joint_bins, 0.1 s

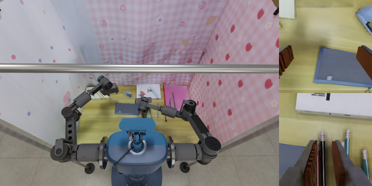R joints -8 103 -55 -129 -73 -112, 509 -47 53, 47 4 -88, 9 -100 0, 15. L joints -13 78 -56 -92 81 -56, 539 214 129, 21 -13 -97, 18 -97 17, 68. Camera -172 3 1196, 56 -2 -83, -1 -100 2

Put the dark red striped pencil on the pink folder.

125 134 141 127 133 124 54 128 128 128 128 128 128 255
